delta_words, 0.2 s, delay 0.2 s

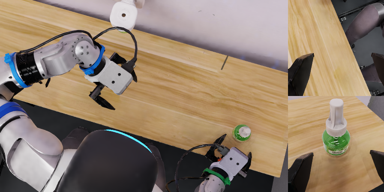R 253 1054 50, 55 45 70, 79 -1 -61, 78. L -49 871 164, 51 76 -40, -61 -1 -79, 79. Camera 1091, 0 98 18, 100 0 0

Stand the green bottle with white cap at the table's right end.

R left 8 up 33 near 8 tipaway 2 open 1 L right 0 open 1
